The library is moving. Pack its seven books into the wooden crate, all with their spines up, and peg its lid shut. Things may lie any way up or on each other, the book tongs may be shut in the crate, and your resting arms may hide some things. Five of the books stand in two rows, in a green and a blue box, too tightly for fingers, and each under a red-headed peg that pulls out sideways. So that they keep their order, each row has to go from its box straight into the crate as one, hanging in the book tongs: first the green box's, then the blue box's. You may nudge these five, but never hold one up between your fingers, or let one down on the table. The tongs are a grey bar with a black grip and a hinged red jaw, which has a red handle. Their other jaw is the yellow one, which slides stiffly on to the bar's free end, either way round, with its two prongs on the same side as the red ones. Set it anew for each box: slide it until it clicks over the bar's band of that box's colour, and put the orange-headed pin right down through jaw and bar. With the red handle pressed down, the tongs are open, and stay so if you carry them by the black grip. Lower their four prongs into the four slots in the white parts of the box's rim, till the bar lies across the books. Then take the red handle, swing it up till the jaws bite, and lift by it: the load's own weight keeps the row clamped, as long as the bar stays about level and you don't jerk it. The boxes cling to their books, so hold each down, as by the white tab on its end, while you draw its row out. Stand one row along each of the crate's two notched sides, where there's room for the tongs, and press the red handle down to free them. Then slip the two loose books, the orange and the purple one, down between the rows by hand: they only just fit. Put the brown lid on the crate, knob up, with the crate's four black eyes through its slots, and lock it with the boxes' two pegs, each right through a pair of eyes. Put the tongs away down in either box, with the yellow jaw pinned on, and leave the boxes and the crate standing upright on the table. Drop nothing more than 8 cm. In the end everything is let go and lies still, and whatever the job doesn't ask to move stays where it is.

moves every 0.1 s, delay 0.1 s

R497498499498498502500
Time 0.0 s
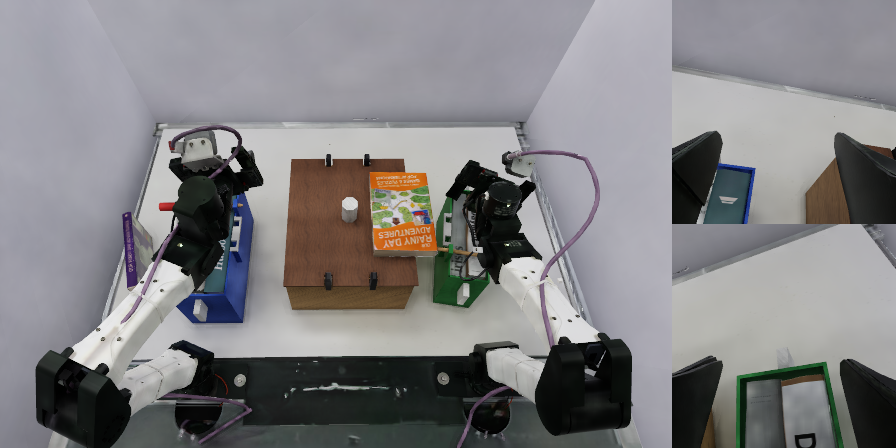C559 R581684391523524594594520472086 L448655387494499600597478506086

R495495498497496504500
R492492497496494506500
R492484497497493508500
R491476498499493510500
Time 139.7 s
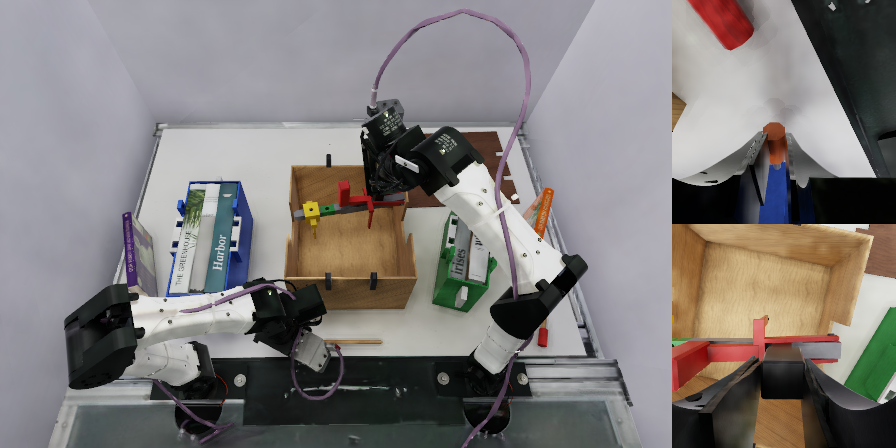C559 R521663372488576564598500518026 L467728314507600503455506411014

L478514490496503509490
L479511490496503509490
L478510490496503510490
L477510489496503510490
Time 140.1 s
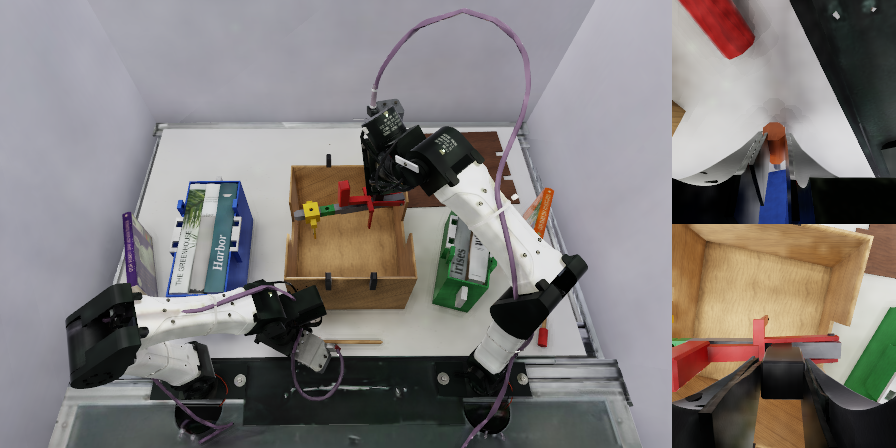C559 R521663372488576564598500518026 L467729314508600503455506411014

L476510489496503511490
L478508490496503510490
L484504493497503507490
L490501496498502504490
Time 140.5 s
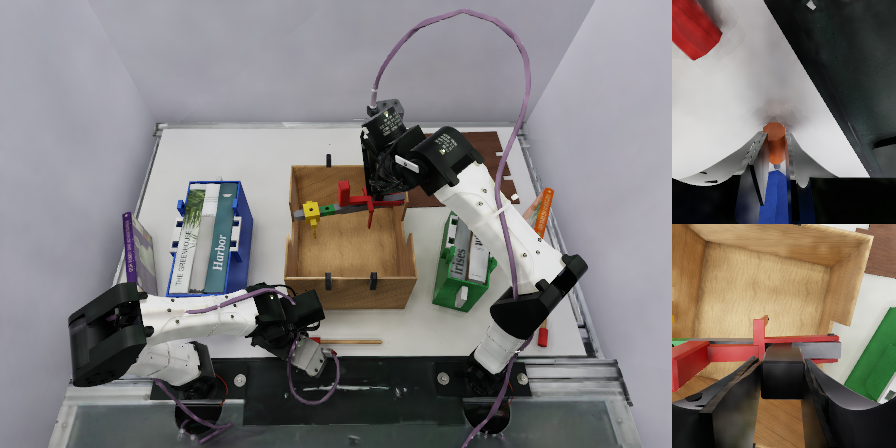C559 R521663372488576564598500518026 L463732312501600500453501412014

L495500498
L498499499
hold
hold
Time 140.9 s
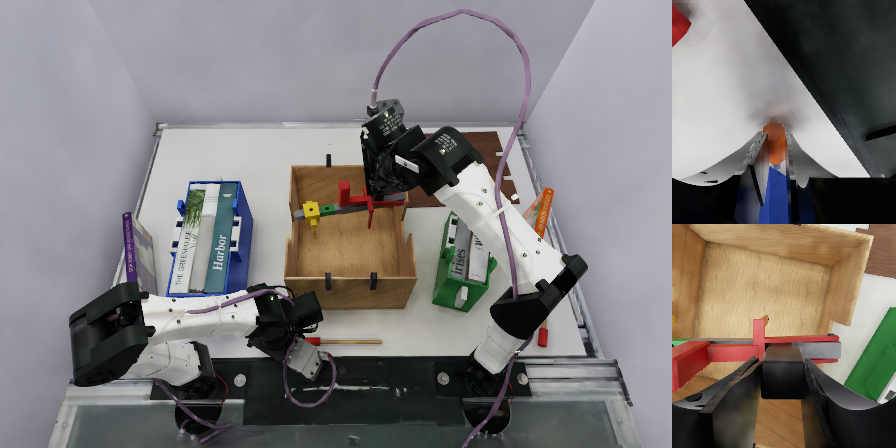C559 R521663372488576564598500518026 L461732311499600499452499412014

hold
hold
L502500500500499499523
L502500500500499499523
L502500500500499499521
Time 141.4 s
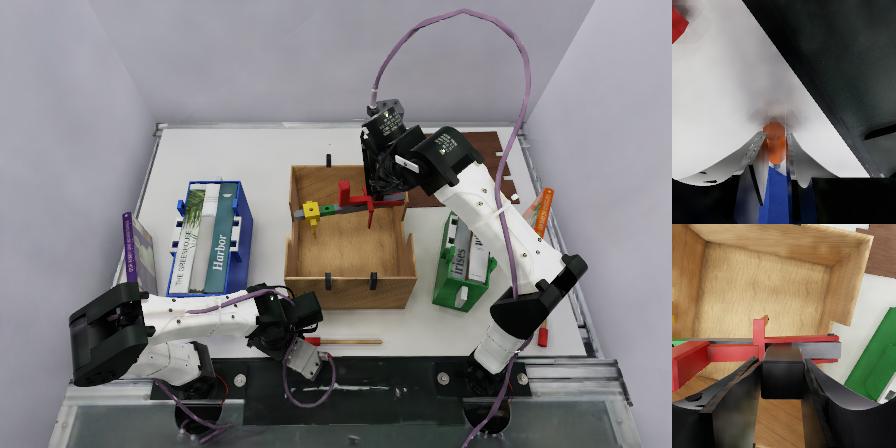C559 R521663372488576564598500518026 L461732311498600499452499412034

L502499500
L501499501
L501500501
hold
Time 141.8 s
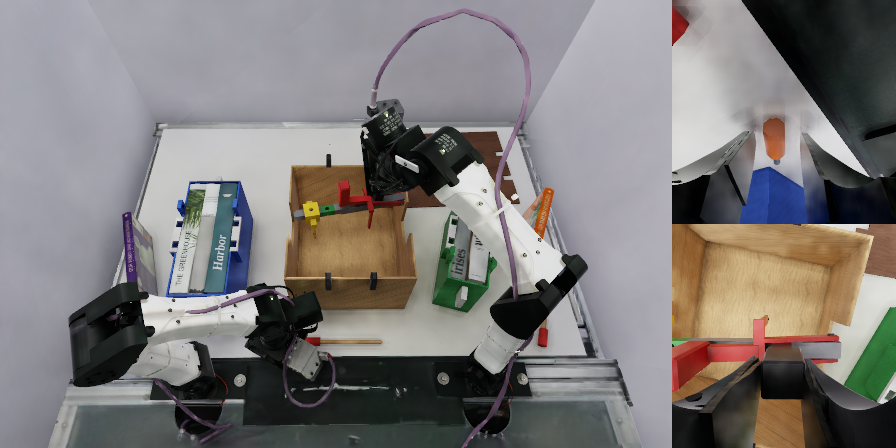C559 R521663372488576564598501518026 L462732311499600499452499412036

L501486501
L501472500
L503456500500498498500
L506446499499497495500
L505444496496493492507
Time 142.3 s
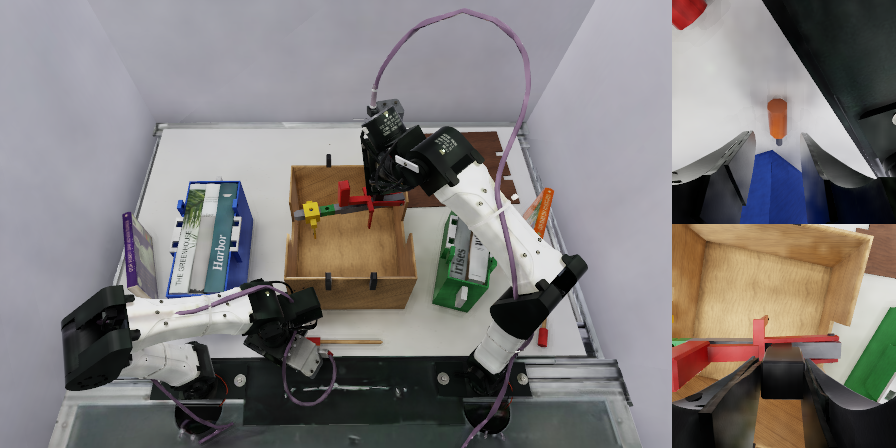C559 R521663372488576564598501518026 L464722312503600500452502412036

L502446493493491491507
L502446493491488489511
L503446495491487488506
L505446497492487487509
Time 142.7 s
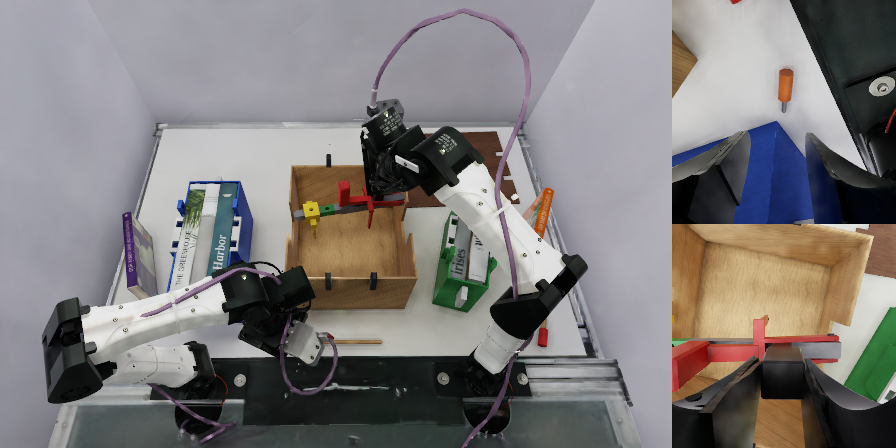C559 R521663372488576564598501518026 L466706311516599496461503408047

L506446499492487487506
L507447503493486486510
L507447507494485486506
L509453514496485485508
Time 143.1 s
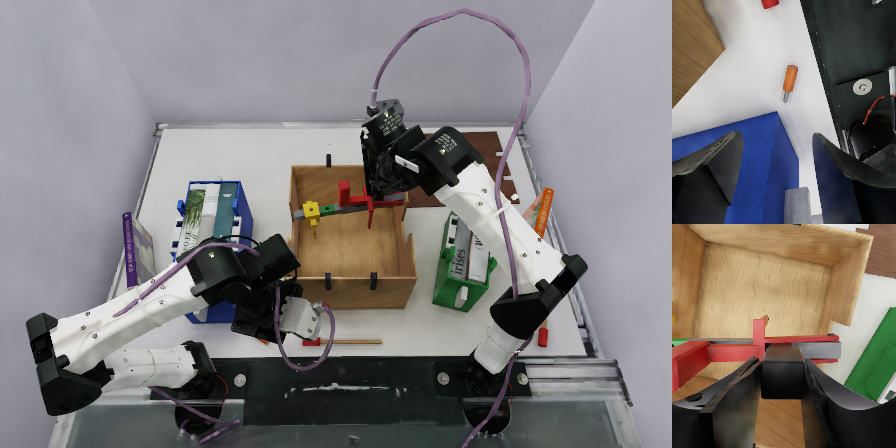C559 R521663372488576564598501518026 L468690313531595495474504403058

L511457519497486483505
L514466525497487482508
L517470530498488481505
L521473535499489480508
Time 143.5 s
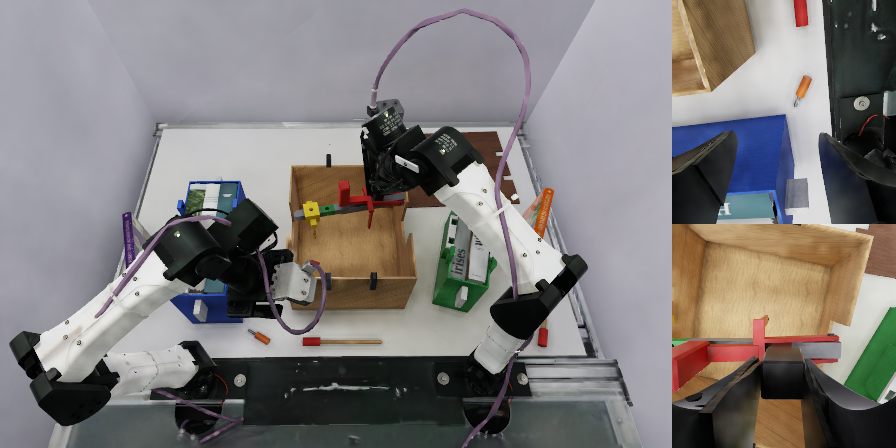C559 R521663372488576564598501518026 L469679320546589500492504400066

L526473541501490479505
L524478533503494483500
L522478537504495483507
L520476540505494482506
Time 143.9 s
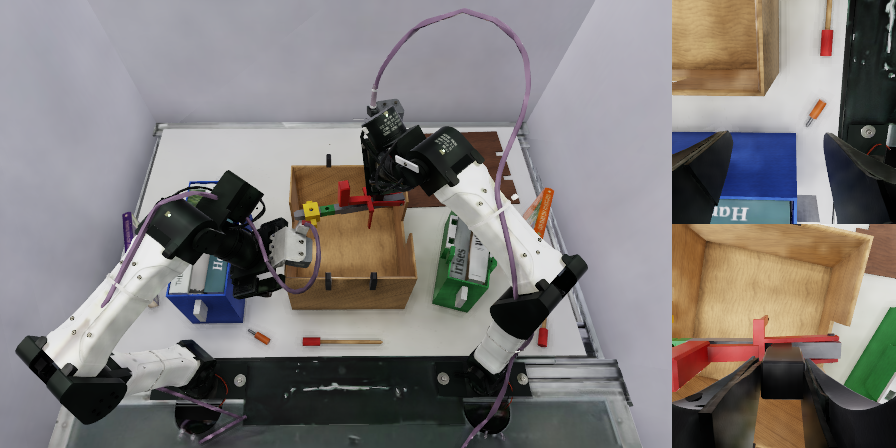C559 R521663372488576564598501518026 L473675328557582504503503400072

L517476542505493482505
L516477545505493482500
L515478543504494481500
L513479545504494481500
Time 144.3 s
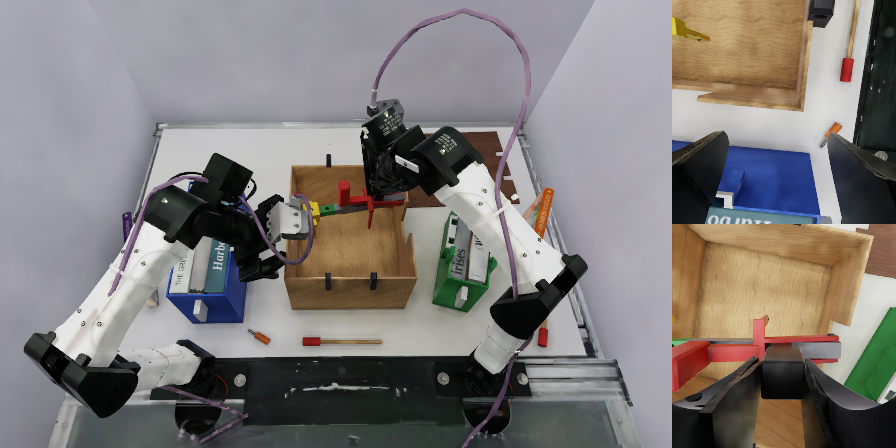C559 R521663372488576564598501518026 L475672339566575511513503401076

L512481546504494480500
L514485542504496481500
L515489538504498482500
L515493533503499484500
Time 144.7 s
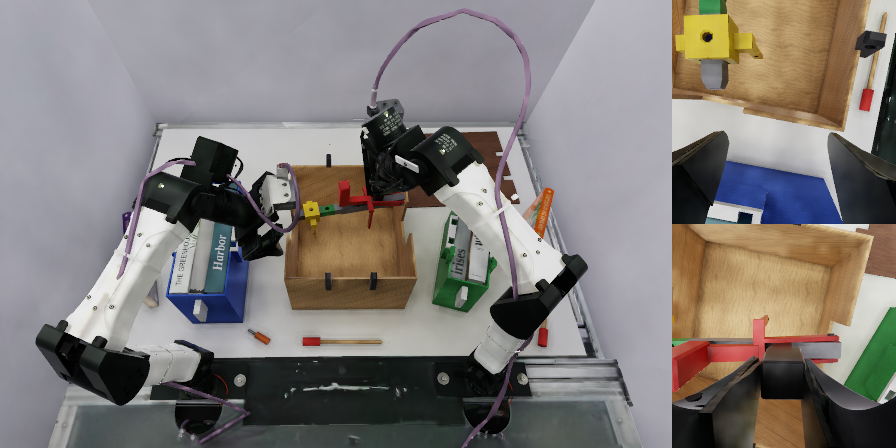C559 R521663372488576564598501518026 L476670350575564517521501402076

L513496524502500488500
L511499520501500490500
L511500517501501491500
L509502517501501492500
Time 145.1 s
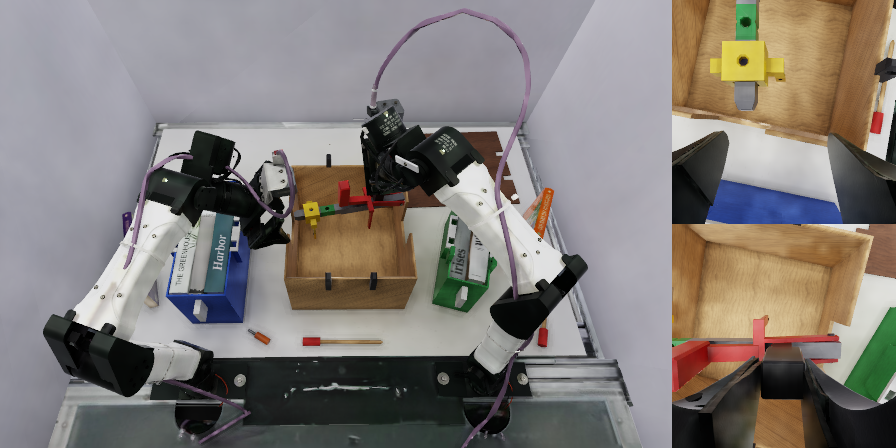C559 R521663372488576564598501518026 L478670354580558517521500402076

L509503517501501493500
L508503517501500493500
L508502516501500493500
L507502516501500493500
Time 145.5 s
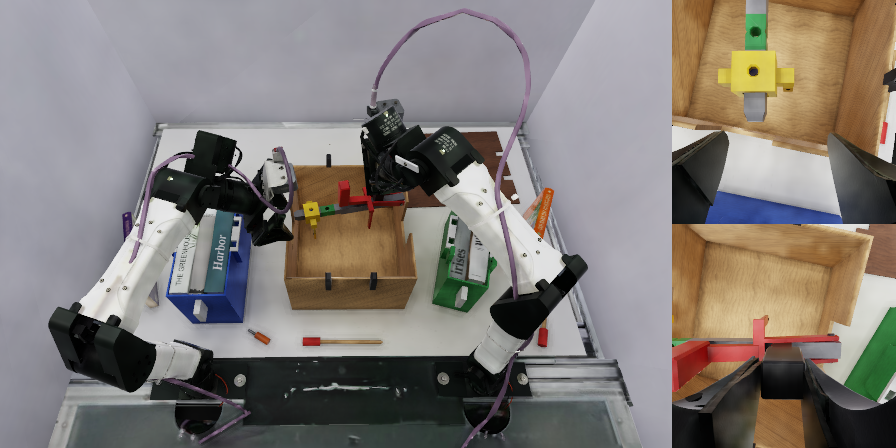C559 R521663372488576564598501518026 L480671357582555517521499402076

L506500514501500494500
L505500512501500495500
L504499509501500496500
L503499508501500497500
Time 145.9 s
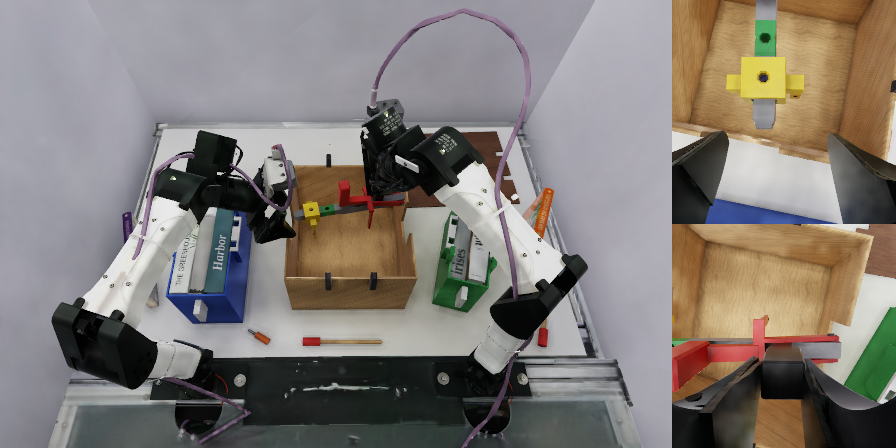C559 R521663372488576564598501518026 L480671358583553517521498402076

L503499507
L503499507
L502500507
L501500505
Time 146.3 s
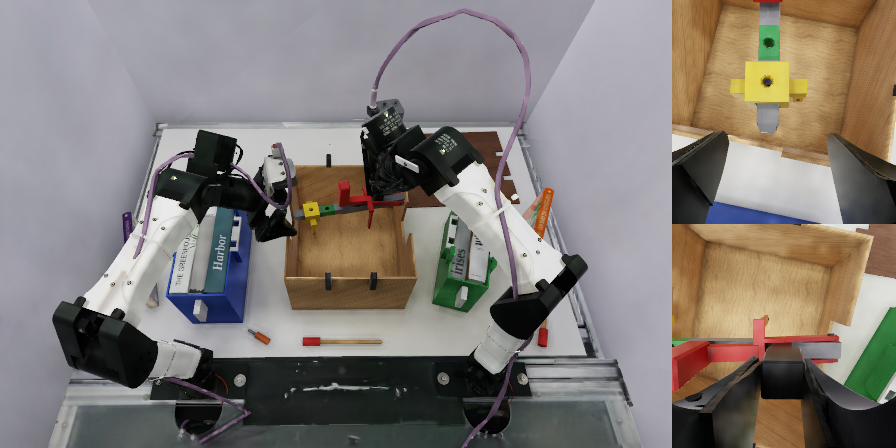C559 R521663372488576564598501518026 L481671360584551518521498402076

L501500502
hold
hold
hold
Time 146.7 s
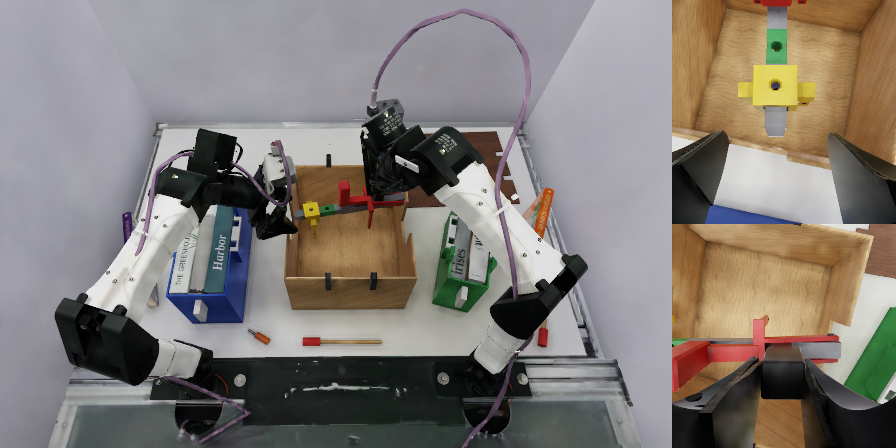C559 R521663372488576564598501518026 L481671361584550518522498402076

hold
L508504501
L514507503
L517509505
L518509507500500501500
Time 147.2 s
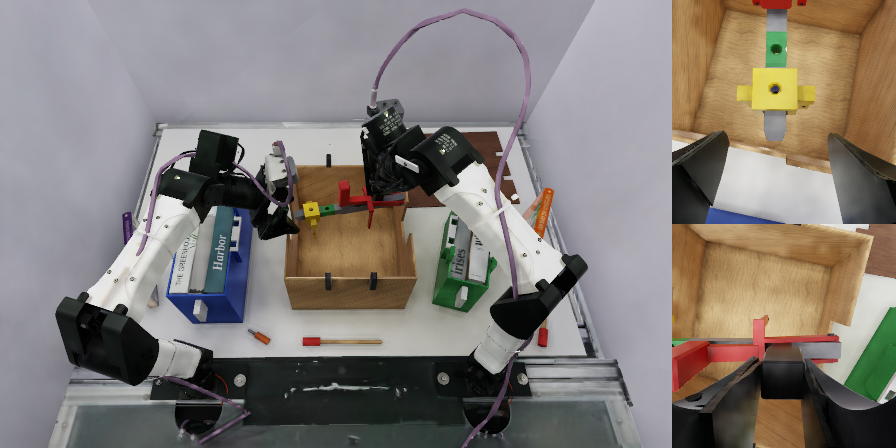C559 R521663372488576564598501518026 L484672360585550517521497402076

L514509508
L510508509
L507507507502498502500
L506506507502498502500
